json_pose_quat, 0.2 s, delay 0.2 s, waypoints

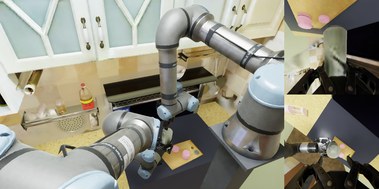R 456 -302 361, -3 3 -100, 62 -78 -4, 87. L 459 -303 222, 62 -78 -4, 78 63 0, 71. Camera -214 114 1203, 75 -26 -61, -32 -95 0
{"right": {"position": [0.456, -0.302, 0.361], "rotation": [0.020, -0.944, -0.329, 0.009], "gripper": 0.087}, "left": {"position": [0.459, -0.303, 0.222], "rotation": [0.625, 0.311, 0.650, -0.301], "gripper": 0.071}}

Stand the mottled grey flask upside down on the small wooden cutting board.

{"right": {"position": [0.456, -0.300, 0.343], "rotation": [0.020, -0.944, -0.329, 0.007]}, "left": {"rotation": [0.624, 0.313, 0.649, -0.303], "gripper": 0.031}}
